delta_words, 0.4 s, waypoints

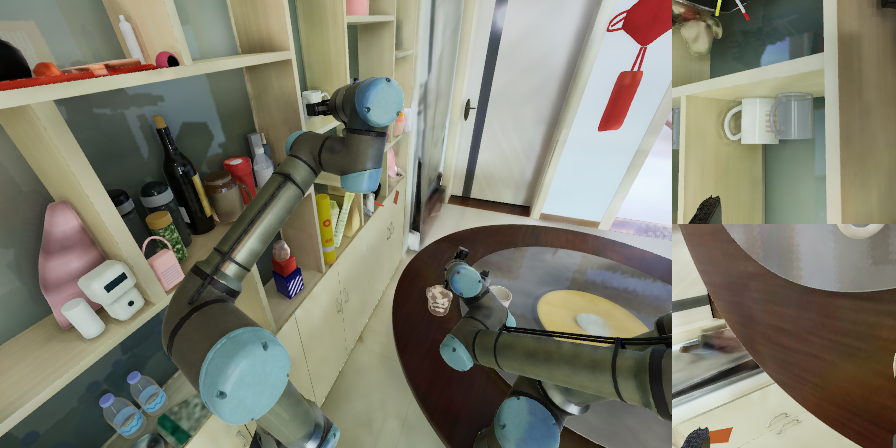R 356 716 765, 24 57 79, -42 79 -44, 87. L -26 148 786, -30 17 94, -95 0 -31, 87. Camera 977, -5 55 84, 100 9 0

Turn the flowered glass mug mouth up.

R left 35 down 124 away 4 tipnear 17 ccw 17 tipright 41 close 1 L right 0 open 1
